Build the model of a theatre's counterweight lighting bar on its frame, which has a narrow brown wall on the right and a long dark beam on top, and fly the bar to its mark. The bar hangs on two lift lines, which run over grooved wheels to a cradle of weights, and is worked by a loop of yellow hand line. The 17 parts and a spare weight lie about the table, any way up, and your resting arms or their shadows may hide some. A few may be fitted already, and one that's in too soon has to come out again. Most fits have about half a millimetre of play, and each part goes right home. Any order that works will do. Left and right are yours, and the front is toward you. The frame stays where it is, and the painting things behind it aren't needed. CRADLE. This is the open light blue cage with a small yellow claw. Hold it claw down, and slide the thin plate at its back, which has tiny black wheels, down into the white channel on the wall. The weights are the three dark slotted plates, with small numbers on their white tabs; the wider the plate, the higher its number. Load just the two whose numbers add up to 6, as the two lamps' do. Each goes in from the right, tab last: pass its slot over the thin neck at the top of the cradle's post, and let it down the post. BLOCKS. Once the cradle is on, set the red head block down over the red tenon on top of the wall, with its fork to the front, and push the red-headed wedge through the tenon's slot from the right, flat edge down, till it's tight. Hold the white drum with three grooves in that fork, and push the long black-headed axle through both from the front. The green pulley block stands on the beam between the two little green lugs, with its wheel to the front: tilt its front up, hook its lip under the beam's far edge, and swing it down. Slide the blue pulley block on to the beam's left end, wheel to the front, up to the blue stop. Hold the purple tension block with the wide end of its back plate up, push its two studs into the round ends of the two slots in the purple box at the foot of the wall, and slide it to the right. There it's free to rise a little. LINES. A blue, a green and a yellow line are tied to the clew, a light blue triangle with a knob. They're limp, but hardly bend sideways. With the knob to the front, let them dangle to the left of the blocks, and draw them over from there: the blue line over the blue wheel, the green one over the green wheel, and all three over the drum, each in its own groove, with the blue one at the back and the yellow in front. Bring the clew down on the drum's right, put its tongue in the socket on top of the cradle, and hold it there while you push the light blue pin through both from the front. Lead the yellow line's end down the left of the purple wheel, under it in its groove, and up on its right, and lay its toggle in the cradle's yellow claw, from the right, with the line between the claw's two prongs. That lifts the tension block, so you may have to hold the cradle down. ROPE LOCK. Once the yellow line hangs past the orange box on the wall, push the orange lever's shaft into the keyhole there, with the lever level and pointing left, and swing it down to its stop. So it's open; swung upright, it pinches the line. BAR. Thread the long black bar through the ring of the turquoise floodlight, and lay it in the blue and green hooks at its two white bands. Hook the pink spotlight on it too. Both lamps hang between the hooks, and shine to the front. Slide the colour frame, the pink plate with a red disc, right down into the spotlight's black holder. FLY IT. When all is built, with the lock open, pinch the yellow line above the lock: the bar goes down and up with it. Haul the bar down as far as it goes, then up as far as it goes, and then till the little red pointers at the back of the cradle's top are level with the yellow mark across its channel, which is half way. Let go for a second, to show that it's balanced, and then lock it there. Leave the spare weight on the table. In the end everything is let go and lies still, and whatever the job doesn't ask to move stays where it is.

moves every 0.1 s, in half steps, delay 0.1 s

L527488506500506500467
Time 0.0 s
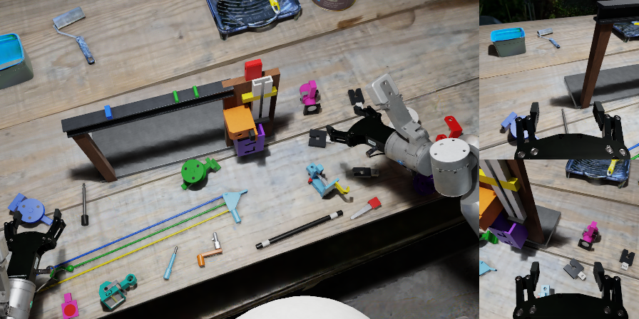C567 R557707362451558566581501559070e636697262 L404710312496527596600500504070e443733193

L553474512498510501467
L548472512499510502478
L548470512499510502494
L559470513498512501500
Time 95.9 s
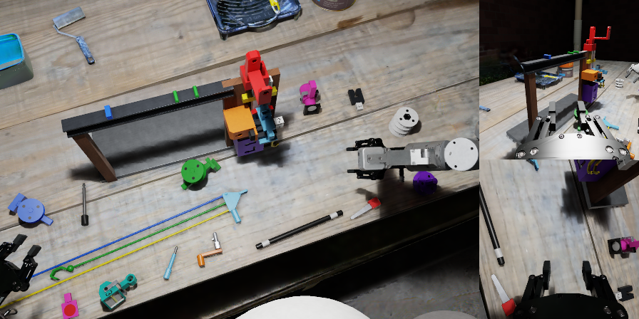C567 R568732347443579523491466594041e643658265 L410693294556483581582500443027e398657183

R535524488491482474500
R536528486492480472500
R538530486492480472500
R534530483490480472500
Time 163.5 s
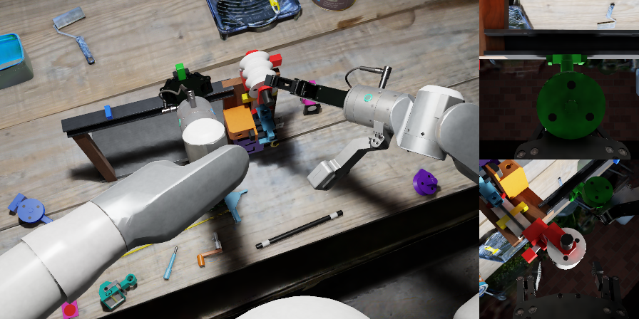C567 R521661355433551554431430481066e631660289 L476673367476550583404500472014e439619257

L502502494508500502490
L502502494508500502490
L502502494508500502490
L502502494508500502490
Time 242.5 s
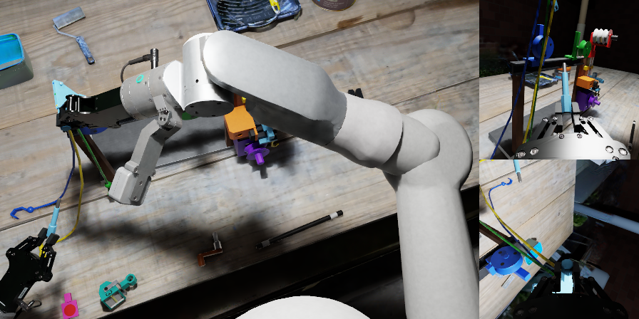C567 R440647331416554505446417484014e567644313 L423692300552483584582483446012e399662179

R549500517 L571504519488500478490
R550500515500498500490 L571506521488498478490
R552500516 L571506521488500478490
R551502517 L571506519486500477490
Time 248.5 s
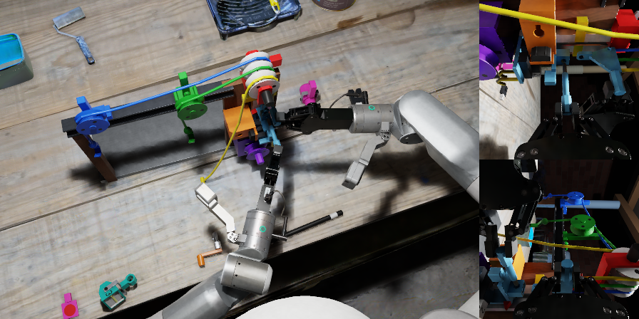C567 R520692354400498499502400498014e629679289 L523709346526500597501400500012e442726240

R501508498
R500508500
R500506500
hold
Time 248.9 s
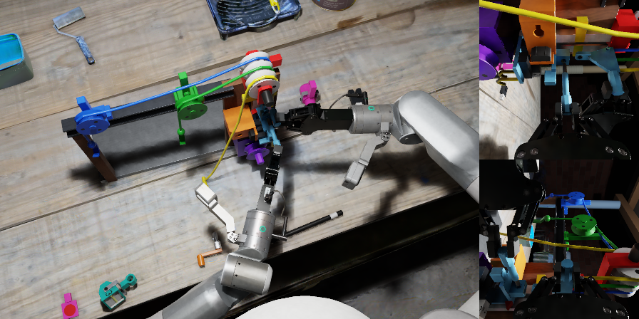C567 R520692354400499499501400499014e629679289 L523709346526500597501400500012e442726240

hold
hold
hold
hold
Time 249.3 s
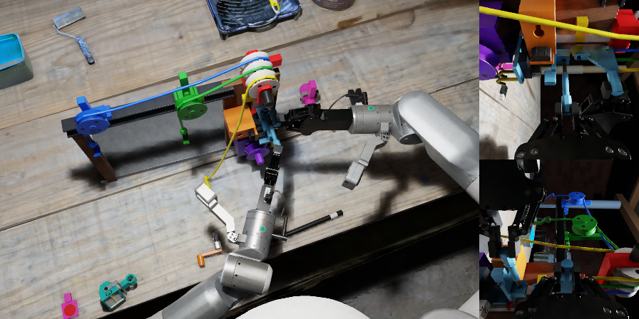C567 R521693354400499499501400499014e629679289 L523709346526500597501400500012e442726240

hold
hold
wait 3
R501506498
R503510497
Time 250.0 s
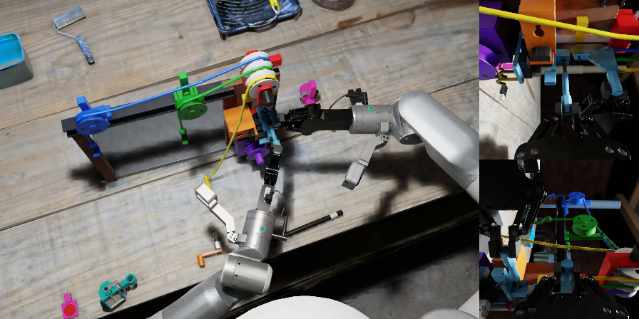C567 R521693354400499499501400499014e629679289 L523709346526500597501400500012e442726240

R503508497
hold
R502502501
R502504501
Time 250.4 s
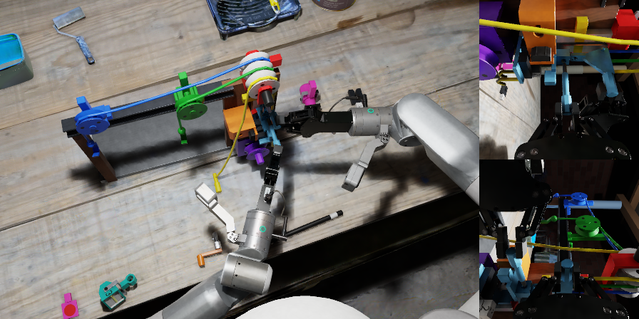C567 R521694353400499499501400499014e629679289 L523709346526500597501400500012e442726240

R500506500
R500506500
R500508500
R500508500
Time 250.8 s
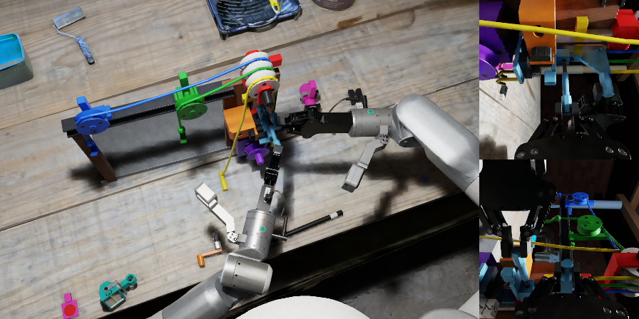C567 R521696353400499499501400499014e629680289 L523709346526500597501400500012e442726240

R500512500
R500512500
R500514500
R500514500
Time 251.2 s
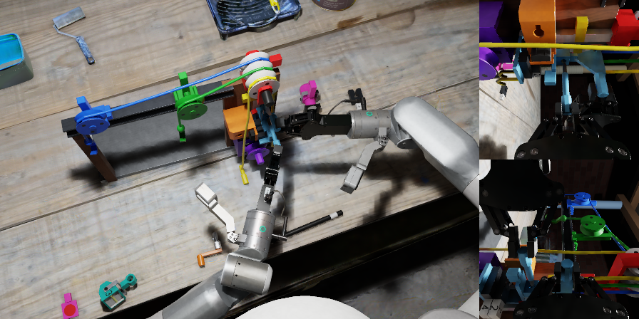C567 R521698353400499499501400499014e628680289 L523709346526500597501400500012e442726240

R500508500
Re499492504
Re499490504
hold
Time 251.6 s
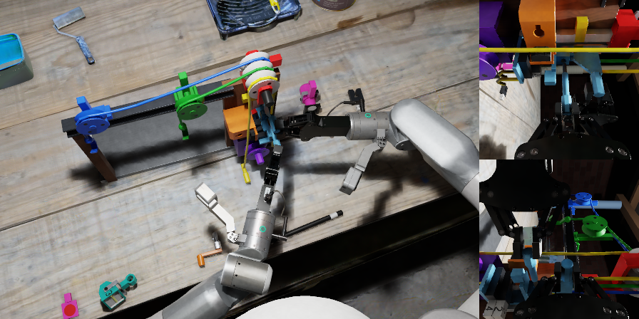C567 R521699353400499499502400499014e628680290 L523709346526500597501400500012e442726240

hold
hold
hold
hold
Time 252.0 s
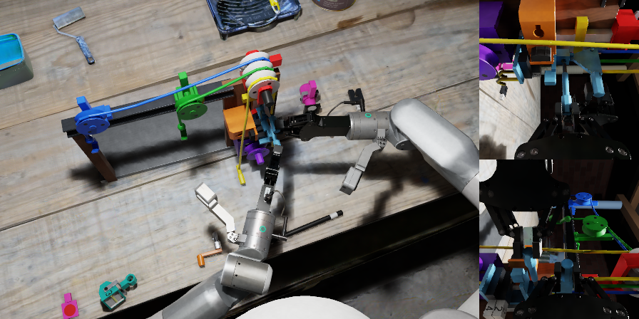C567 R521699353400499499501400499014e628680290 L523709346526500597501400500012e442726240

hold
hold
hold
hold
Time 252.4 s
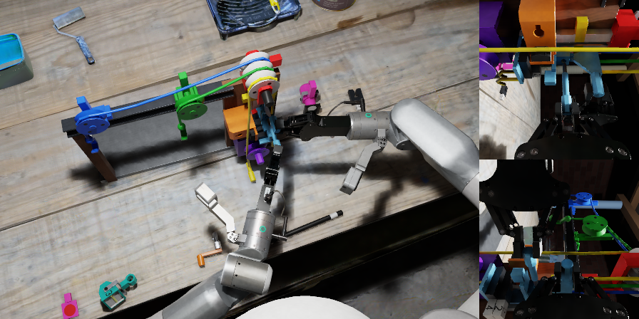C567 R521699353400499499501400499014e628679290 L523709346526500597501400500012e442726240

hold
hold
hold
hold
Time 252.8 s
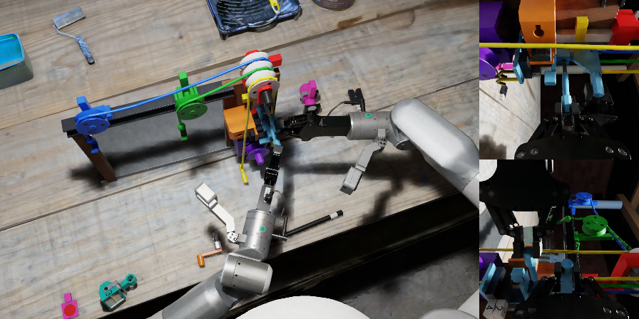C567 R521699353400499499501400499014e628679290 L523709346526500597501400500012e442726240

hold
hold
hold
hold
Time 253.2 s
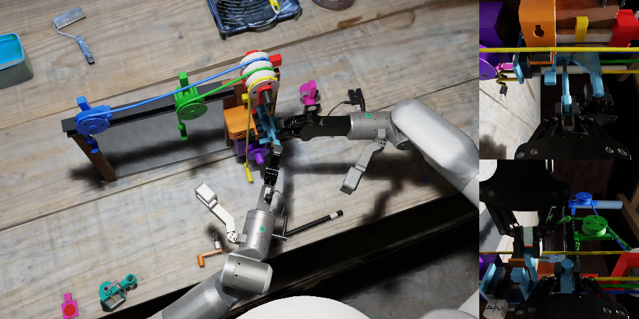C567 R521699353400499499501400499014e628679290 L523709346526500597501400500012e442726240

hold
hold
hold
hold
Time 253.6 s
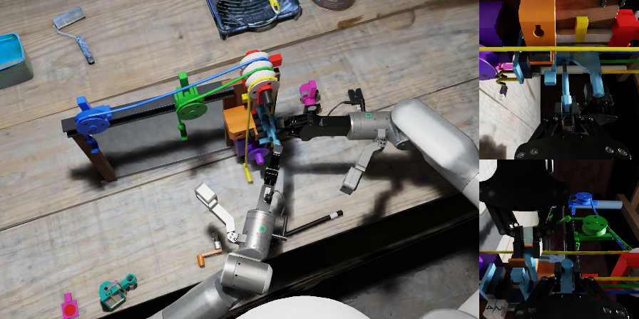C567 R521699353400499499501400499014e628679290 L523709346526500597501400500012e442726240

hold
hold
hold
L498502501502502501490
L495504503504502501490
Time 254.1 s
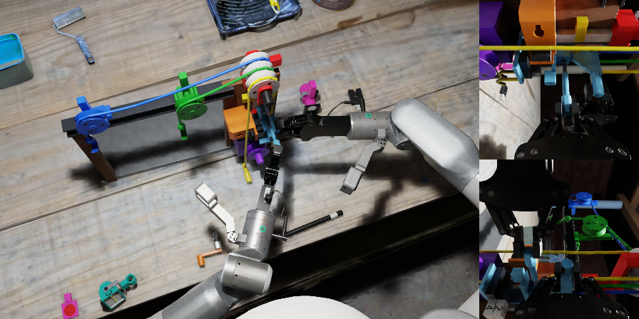C567 R521699353400499499501400499014e628679290 L524709346527499596501400499012e442726239

L493508502
L496506501
L497502503
L496502507
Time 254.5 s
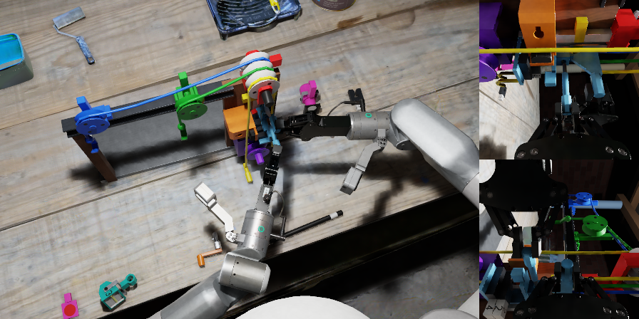C567 R521699353400499499501400499014e628679290 L523709346527499596501400498012e441726239

L495500509
L495498511
L497496511
L497498511
